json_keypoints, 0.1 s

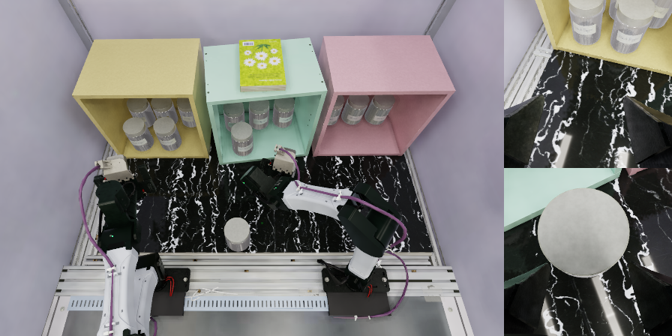R 321 -91 87, 80 -31 -50, -35 -94 3, 86. L 266 375 193, 93 24 -27, 25 -97 -1, 86. Camera -144 4 974, 49 1 -87, 0 -100 -1
{"right": {"points": [224.4, -53.4, 147.4, 339.5, -41.1, 85.4, 302.5, -140.8, 88.3]}, "left": {"points": [154.3, 345.9, 224.8, 279.5, 323.8, 192.2, 252.8, 426.8, 193.0]}}

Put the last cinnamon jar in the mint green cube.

{"right": {"points": [242.3, -54.9, 134.0, 356.9, -37.1, 72.3, 322.6, -138.2, 71.8]}, "left": {"points": [154.5, 346.0, 224.8, 279.6, 323.5, 191.9, 252.9, 426.9, 192.8]}}
